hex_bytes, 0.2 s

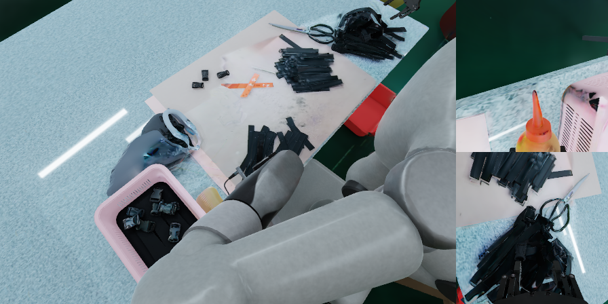R 547 623 786, -58 81 6, -42 -37 83, 45. L -29 760 145, -49 86 -14, -65 -47 -60, 62. Camera 795, 0 92 39, 100 0 0

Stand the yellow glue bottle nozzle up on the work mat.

8008008008008008005647AC7D07CD7F98007FF5A7
